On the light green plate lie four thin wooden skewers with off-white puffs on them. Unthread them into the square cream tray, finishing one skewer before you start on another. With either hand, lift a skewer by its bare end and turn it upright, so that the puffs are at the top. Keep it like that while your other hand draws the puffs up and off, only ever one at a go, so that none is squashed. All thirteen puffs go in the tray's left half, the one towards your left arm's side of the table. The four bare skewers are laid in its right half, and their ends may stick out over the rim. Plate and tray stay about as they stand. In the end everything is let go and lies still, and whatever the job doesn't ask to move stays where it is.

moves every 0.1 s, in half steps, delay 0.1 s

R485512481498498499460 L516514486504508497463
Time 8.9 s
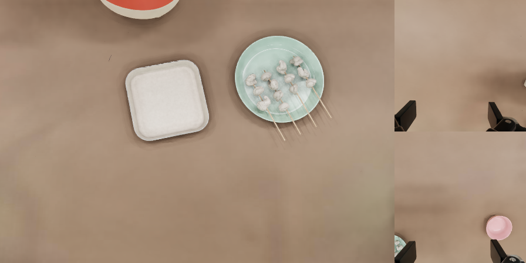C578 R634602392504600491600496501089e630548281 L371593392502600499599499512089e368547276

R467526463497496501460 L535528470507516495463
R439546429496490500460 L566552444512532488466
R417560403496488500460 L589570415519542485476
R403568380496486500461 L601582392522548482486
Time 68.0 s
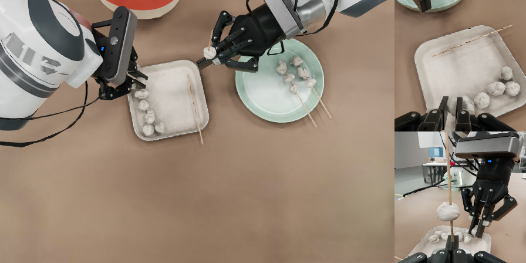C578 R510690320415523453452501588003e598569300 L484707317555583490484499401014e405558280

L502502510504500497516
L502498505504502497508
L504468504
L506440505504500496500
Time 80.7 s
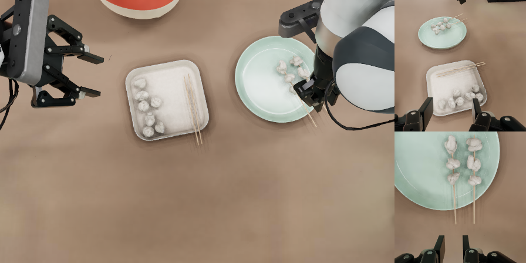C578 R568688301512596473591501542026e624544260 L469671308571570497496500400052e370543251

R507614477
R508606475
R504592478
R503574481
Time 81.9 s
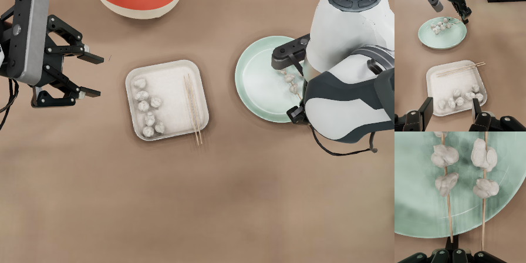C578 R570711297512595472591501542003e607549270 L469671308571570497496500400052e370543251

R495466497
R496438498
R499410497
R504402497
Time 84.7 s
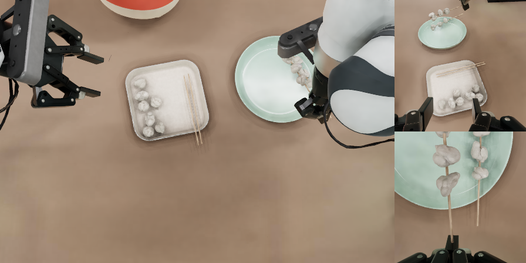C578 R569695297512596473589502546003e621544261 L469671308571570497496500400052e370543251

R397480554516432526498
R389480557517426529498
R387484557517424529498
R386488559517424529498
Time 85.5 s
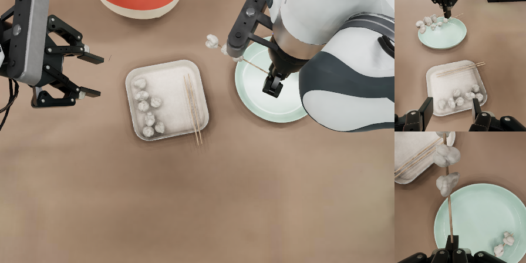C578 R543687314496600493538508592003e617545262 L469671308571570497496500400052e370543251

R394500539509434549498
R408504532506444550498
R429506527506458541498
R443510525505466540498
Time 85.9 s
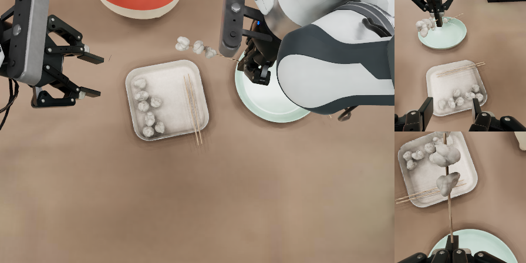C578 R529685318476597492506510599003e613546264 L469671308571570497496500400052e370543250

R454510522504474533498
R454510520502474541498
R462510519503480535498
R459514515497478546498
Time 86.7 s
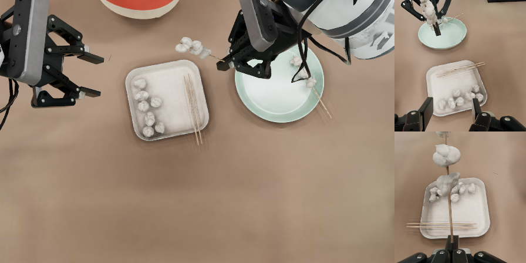C578 R520686318439575476476512596003e609549271 L469671308571570497496500400052e370543250

R455524522488476574498 L545476518
R454526522489478572498 L584452533
R454532522489480572498 L616438544
R457534523492484561498 L639434553
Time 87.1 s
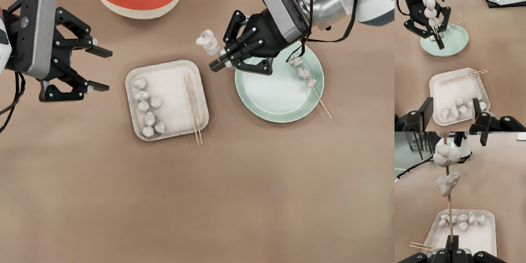C578 R516685318421545459459509591003e605556285 L475666310572569498495502400052e371543251

R460534522493488550498 L650438559
R467530522497494532498 L649452560496498504500
R471522519502498519498 L648464562496498504500
R475516514504502511498 L631496552496498504500
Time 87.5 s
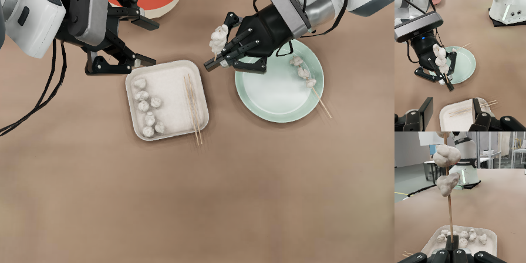C578 R513688319416524452451504587003e600566298 L495652316573569498495503400052e376544255

R479508512504502506498 L614524541496498504500
R482506509504504506498 L593554528496498504500
R485508508504504504498 L579568521496498504500
R487510507 L554560518496498504500
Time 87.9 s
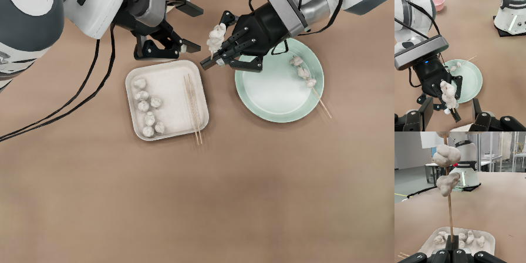C578 R511688320416523451450502587003e599568300 L510651319572569498494502400052e386546262

R493512505 L536544518
R496510504 L522528518
R498508504 L514518516
R501504503 L509514513
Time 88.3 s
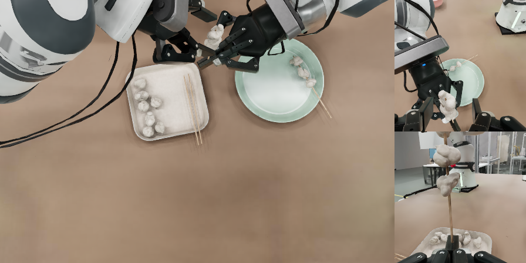C578 R510689320415522452451501587003e598569301 L514656320571570497494501400052e392548266

L507516513
L506516510
L504514509
L503508508
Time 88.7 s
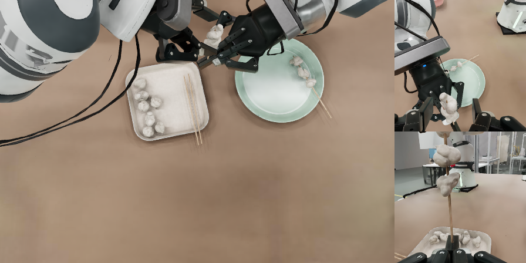C578 R510689320415522453452500587003e598569301 L515657321571570497495501400052e393548267

L500502504
L499498502
L498496499
L499496497
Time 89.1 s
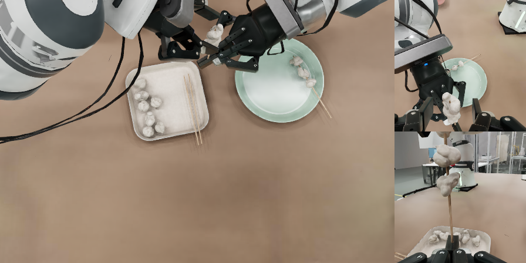C578 R510690321415522453452500588003e598569301 L516658322571570497496500400052e394549268

L497496496
L497496496
L497496496
L497496496
L497496496
L497496496
L500498500500500500460
L504498502500500500460
L502500501500500500460
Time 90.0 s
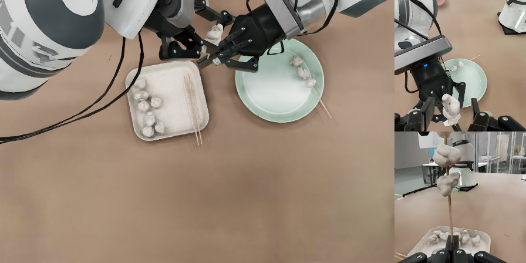C578 R510690321415522453452500588003e598569301 L516658322571570497495501400044e394549268

L502500501500500500466
L502500501500500500475
L502500501500500500485
L502472501500500500490
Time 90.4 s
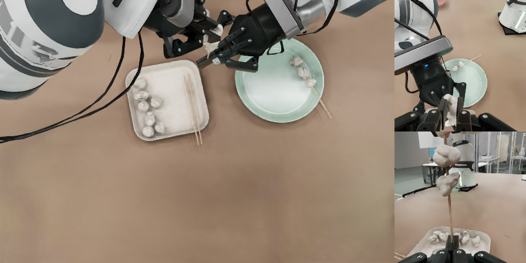C578 R510689321415522453452500588003e598569301 L516657322571570497496501400015e393549268

L502444501500500500490
L479426494500500500490
L454416484
R500506496 L424468473496502503490
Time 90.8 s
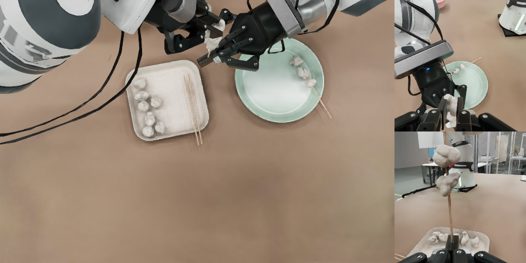C578 R510689321414522453452500588003e599568300 L516652322571570498495502400015e391548266

R500508496 L397528464496504507490
R496504498 L397604464495506515490
R496502500 L411650467496510518490
R495502502 L433670473497512519490
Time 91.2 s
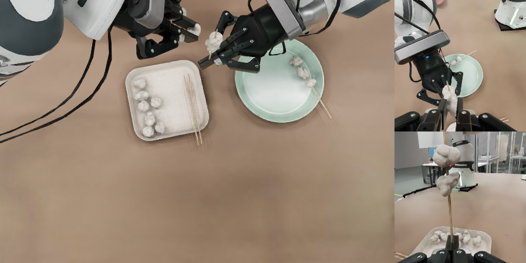C578 R511689320415522453452500588003e599568300 L505655319569572497494502400015e386546262

R496502503 L448678483498512517490
R496502503 L458676490501510516490
R496502503 L462674497503508517490
R496502503 L468656502503508517490
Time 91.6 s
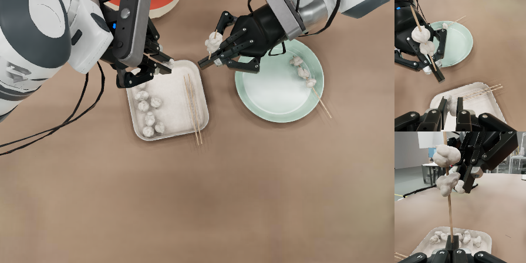C578 R511689320415522453452500588003e599568300 L496679314563577493488500401015e393549269

R496502503 L478640505502508514490
R496502503 L488614510502506510490
R496504503 L494598513503504508490
R497504501 L497576514504502506490
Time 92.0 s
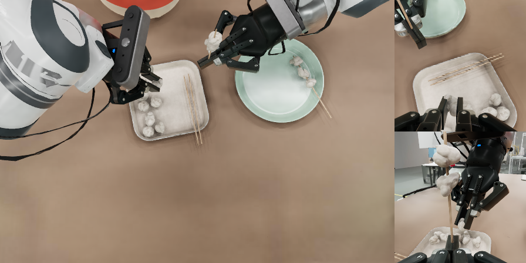C578 R510689320415522453452500588003e599568300 L491698312558581490483500401015e402555277

L500560513
L502540514503498504515
L502526514502498501515
L500518513502498501515
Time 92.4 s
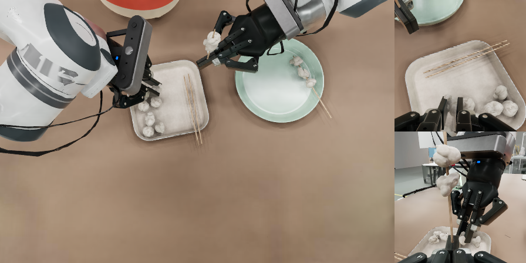C578 R510689320415522453452500588003e598569301 L491705313556582490483500402019e407559281

L501514512502498501507
L499486511
L502460510
L516418517502496496514
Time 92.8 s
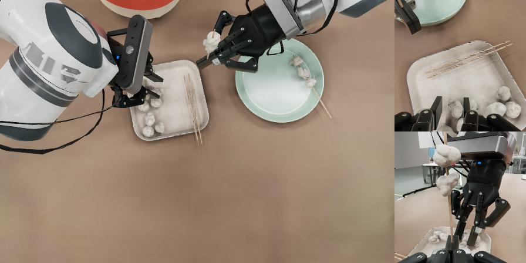C578 R510690320415522453452500588003e598569301 L491705313557582490483500401030e407559281

L527378522500492491514
L540350527498488486511
L546338525496486480500
L548340520493486479500
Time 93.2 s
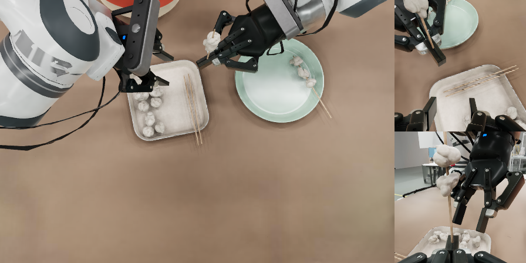C578 R510690320415522453452500588003e598569301 L498690319561579494487503401044e402555276

L550348516493486479500
L557384511492490485500
L563416504492492489500
L567456495492496494500
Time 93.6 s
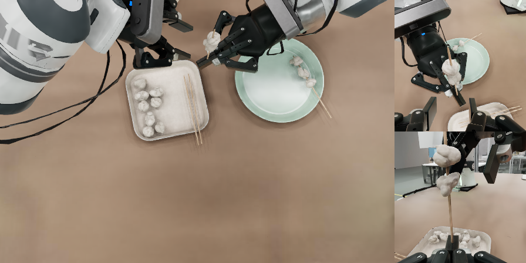C578 R510690320415522453452500588003e598569301 L506668323570571499494504400044e395550270

L570482490492498498500
L552500490493500501500
L534510495494500504500
L518516500
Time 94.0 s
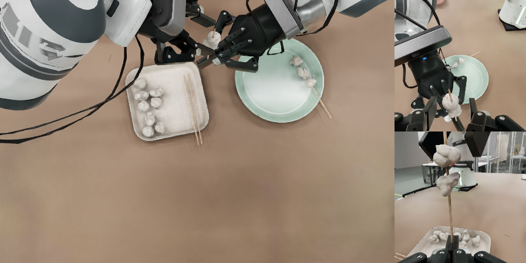C578 R510690321415522453452500588003e598569301 L515663322572569497495502400044e395550270

L508514502
L506510501
L504508500
L504506500
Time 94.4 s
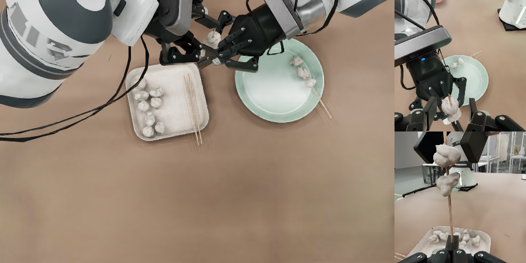C578 R510690321415522453452500588003e598569301 L516664322572569497494501400044e397551271

L503506499
L502504501
hold
hold
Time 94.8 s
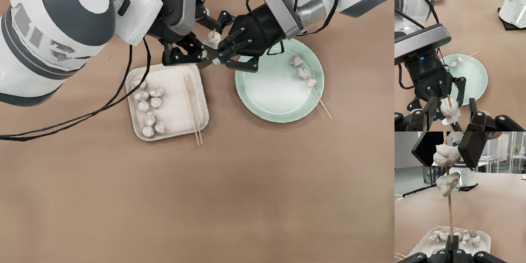C578 R510690320415522453452500588003e598569301 L516665322571570496495500400044e397551271

hold
hold
hold
hold
hold
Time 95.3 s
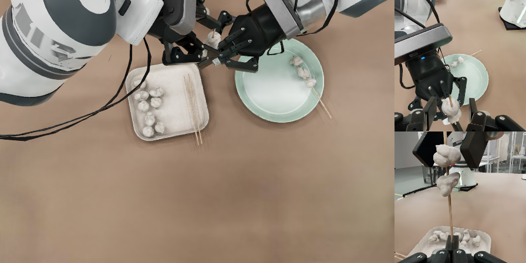C578 R510690320415522453452500588003e598569301 L516665322571570496495500400044e398551271

hold
L498498499501500498461
L498498499501500498461
L498498499501500498464
L498498499501500498474
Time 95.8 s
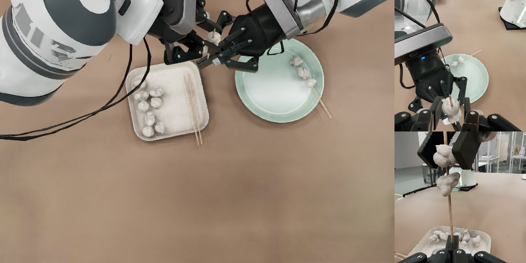C578 R510690320415522453452500588003e598569301 L516665322571570496495500400026e398551271

L498498499501500498483
L497498496501500498490
L497472496500500500490
L497444496502500501490
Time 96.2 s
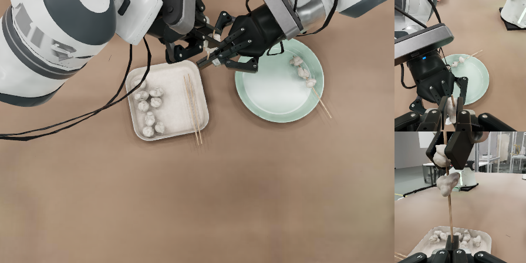C578 R510690320415522453451500587003e598569301 L516665323571570497496500400015e397551271

L497410496
L496382496
R502504496 L463390488
R503510495 L428406482
